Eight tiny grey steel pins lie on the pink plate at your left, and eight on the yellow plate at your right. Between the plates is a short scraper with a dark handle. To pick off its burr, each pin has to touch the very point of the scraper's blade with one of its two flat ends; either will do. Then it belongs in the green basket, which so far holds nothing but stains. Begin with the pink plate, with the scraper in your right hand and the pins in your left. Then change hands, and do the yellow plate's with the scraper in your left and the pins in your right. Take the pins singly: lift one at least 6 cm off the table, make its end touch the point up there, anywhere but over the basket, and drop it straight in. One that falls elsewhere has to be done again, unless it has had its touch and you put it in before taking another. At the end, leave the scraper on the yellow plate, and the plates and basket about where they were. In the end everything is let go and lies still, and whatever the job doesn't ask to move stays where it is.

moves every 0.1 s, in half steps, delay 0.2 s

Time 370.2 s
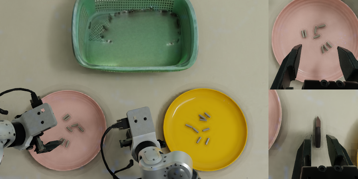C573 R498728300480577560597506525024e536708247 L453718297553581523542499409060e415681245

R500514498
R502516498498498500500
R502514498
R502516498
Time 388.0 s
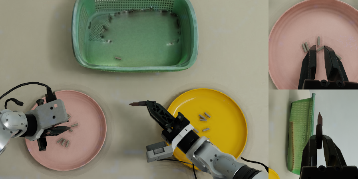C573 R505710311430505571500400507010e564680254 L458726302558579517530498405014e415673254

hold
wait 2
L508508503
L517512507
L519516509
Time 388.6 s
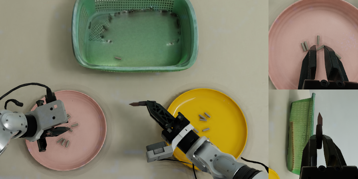C573 R505710311430505571500400507010e564680254 L458726301558580517530498405014e415674255

L513512509
L507512508
L502512506
L500512504
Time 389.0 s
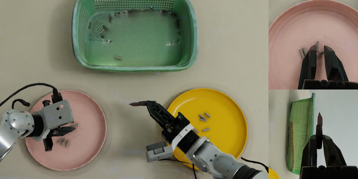C573 R505710311430505571500400507010e564680254 L461729302559579516530497405014e416676256

L500512502
L500512500
L500510500
L500506500
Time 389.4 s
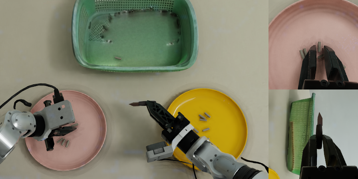C573 R505710311430505571500400507010e564680254 L461731303558580517530498405014e417677256

L498506498498500502486
L498506498498500502486
L498506498
L498504498
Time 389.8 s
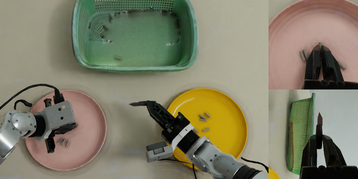C573 R505710311430505571500400507010e564680254 L461732303559579517530498405004e417678256

L498504498
L498504498
L498504498
L498504498
L498504498
L498504498
L500496500
L500488502
L502476502502500502497
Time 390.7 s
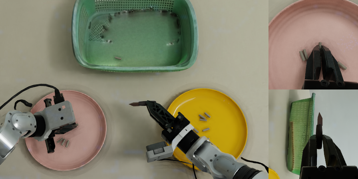C573 R505710311430505571500400507010e564680254 L461732303559579517530498405004e417678256

L508466503506500500497
L537446511526506502497
L562434519546512504497
L580428520563518509497
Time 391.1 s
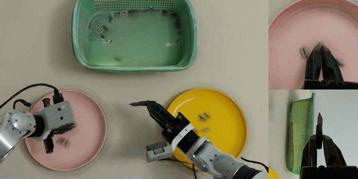C573 R505710311430505571500400507010e564680254 L461729303556581519530501405004e417676256

L584428521569520511497
L584432523569518513497
L586438519565518513497
L578450516557514512497
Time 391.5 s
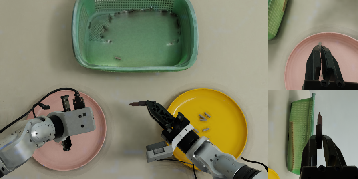C573 R505710311430505571500400507010e564680254 L474718306555573540520535409004e418676259

L569458515549512512497
L551476510531506508497
L535488507514502505497
L514498503
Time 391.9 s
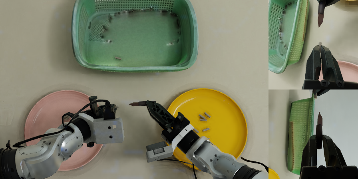C573 R505710311430505571500400507010e564680254 L488709309555561557510563423004e424680266

L508494503
L502494504
L504492504
L506492504
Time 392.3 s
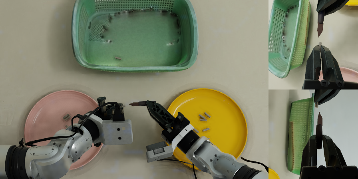C573 R505710311430505571500400507010e564680254 L491709309553561559509565425004e427681269

L506492502
L504492502
L502496500
L502496500
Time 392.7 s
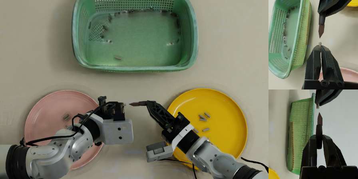C573 R505710311430505571500400507010e564680254 L491709310554560559509566425004e427681270

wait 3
R498500500
R496502500
R494502498
R492502499
R492502499
R492502499
R494500498
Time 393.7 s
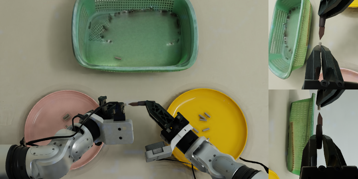C573 R505710311430505572500400507010e564680254 L491708310554560559509566426004e427681270

R494500498
R494500498
R496502498
R496500498
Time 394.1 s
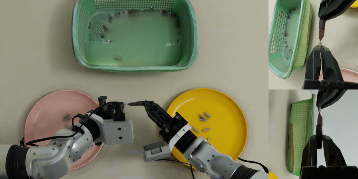C573 R504710311431505572500400507010e564680254 L491708310554560559509566426004e427681270

R496500498
R496502498
R496502498
hold
hold
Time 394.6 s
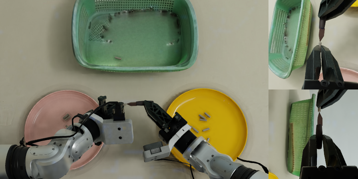C573 R504710311431505572500400507010e564680254 L491708310554560560509566426004e427681270

hold
R506500500 L494500498
R514498501 L486500497
R512498501 L476496522
R510498503 L470496547
R506498504 L470494577496496498497
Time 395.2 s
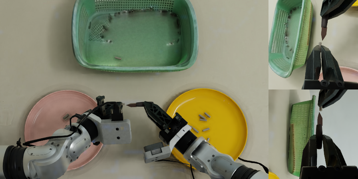C573 R504710310430505571500400508010e564680254 L490708310554559559508567426004e426680269

R506498504 L473490594494494496497
R506498504 L478496604481486491497
R506498504 L480502606471478488497
R504498504 L484512604456468481497
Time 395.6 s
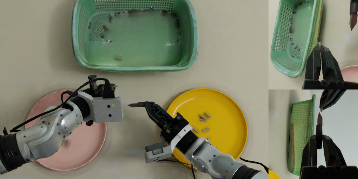C573 R504710310430505571500400508010e564680254 L486707322554560558510564424004e426677270

R504498504 L484518600446462478497
R502498502 L486518581450464478497
L483518564458468481497
L483512535475480490514
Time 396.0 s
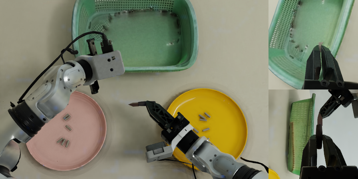C573 R505710311430505571500400507010e564680254 L486708340552568551528543414004e436676279

L487504515488490495511
L490498505496496498507
L500494500
L500494502
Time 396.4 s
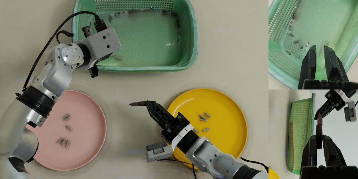C573 R505710311430505571500400507010e564680254 L484711346550572547539530413014e443675282

L502494500
hold
hold
hold
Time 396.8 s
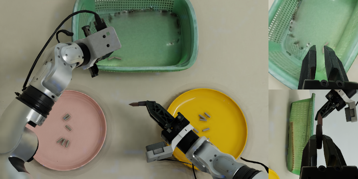C573 R505710311430505571500400507010e564680254 L484710346551572547539529413014e444674283

hold
L486496481498510504500
L475494462494518506500
L454494427489538513500
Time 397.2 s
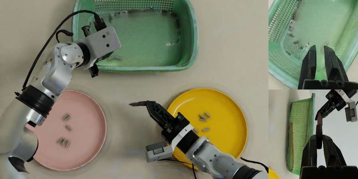C573 R505710311430505571500400507010e564680254 L483710345551572547539529413014e442674282

L450502400483552517500
L443510388482564522500
L449518386482570522500
L447534392480574524500
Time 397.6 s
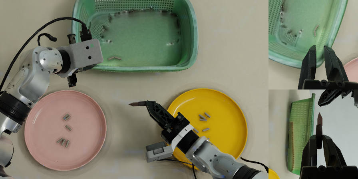C573 R505710311430505571500400507010e564680254 L474708334553579531518526405014e433671278

L442544398480576526500
L445554408482572526500
L443558418484564523500
L450562432486554521500
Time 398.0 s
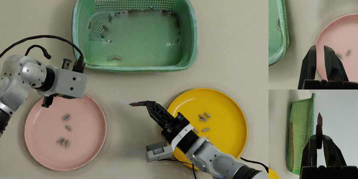C573 R505710311430505571500400507010e564680254 L466712316549587499472514405014e427669273

L455566441485548519500
L469560458489534515500
L478550472493522511500
L485530485494510506500
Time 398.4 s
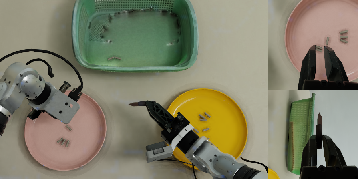C573 R505710311430505571500400507010e564680254 L459721305535591478442503418014e426671272

L489518491496504502500e502498502
L491510493e500494500
L495506492
L498506494
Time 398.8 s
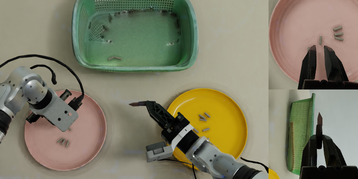C573 R505710311430505571500400507010e564680254 L457726303529592474436499423014e427673273

L500504496
L500504498
L500504498
hold
hold
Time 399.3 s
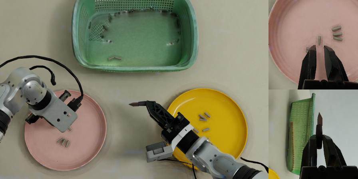C573 R505710311430505571500400507010e564680254 L457726302529592474436499423014e427672273

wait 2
L504510496496502504500
L508516493494504506500
L506518494495504508500
L496516498499502508500
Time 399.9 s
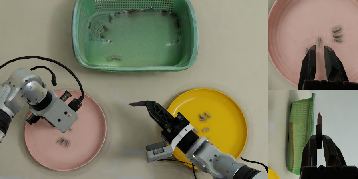C573 R505710311430505571500400507010e564680254 L458727302530591472436498423014e428673273

L494516500
L494516502
L494516500e504494506
L494516498e502492506
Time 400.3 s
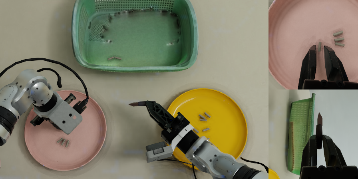C573 R505710311430505571500400507010e564680254 L458730301527592470435495424014e429674274

L494510496
L496506498
L496506498500498502486
L496506498500498502486
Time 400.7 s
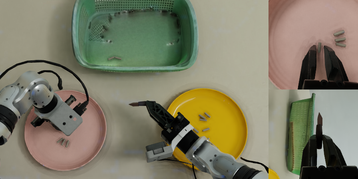C573 R505710311430505571500400507010e564680254 L458732301526592471434495425014e429673275

L498506502500498500495
L496506500
L498504498
L498504498
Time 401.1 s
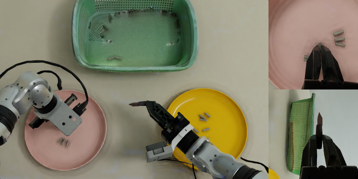C573 R505710311430505571500400507010e564680254 L458732301527592471434495425004e429673275

L498506498
L496506500
L498504500
L498504498
L498490500
L500478502502498502496
L519460509515484493496
L543446517529472484496
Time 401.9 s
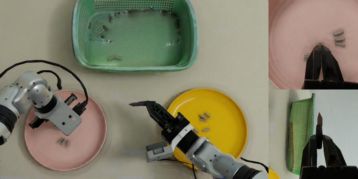C573 R505710311430505571500400507010e564680254 L458731301527592471435495424004e429673274

L568440523544460474496
L584442525550456472496
L588444525556452469496
L586448523556450469496
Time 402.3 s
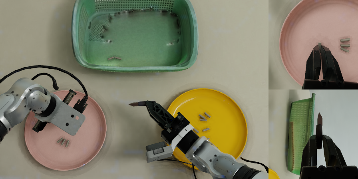C573 R505710311430505571500400507010e564680254 L463724304538592493451514414004e423668269

L582446524556450469496
L578446524554452472496
L572452522546458476496
L566456521540462479496
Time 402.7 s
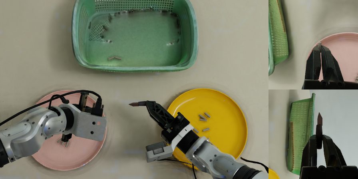C573 R505710311430505571500400507010e564680254 L479716307550579535483548414004e421668267

L545470516527474488496
L529480512516486497496
L509486511508494501496
L505488508
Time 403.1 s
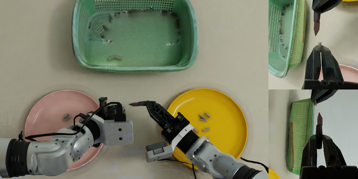C573 R505710311430505571500400507010e564680254 L490711309550565558505564423004e428676272

L499488508
L501488508
L502488506
L502488506
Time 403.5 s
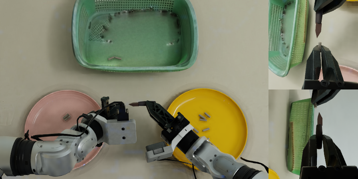C573 R505710311430505571500400507010e564680254 L491711309548565559506565424004e429677274

L502490506
L502492504
L502494502
L502496502
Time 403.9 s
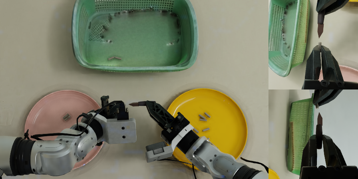C573 R505710311430505571500400507010e564680254 L491710310548564560506565425004e429677274

hold
hold
hold
hold
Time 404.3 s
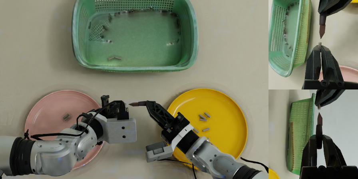C573 R505710311430505571500400507010e564680254 L491709310549563560506566425004e429677274

hold
R498500500
R496500500
R494500498
R492500499
R492500499
R492502499
R494502498
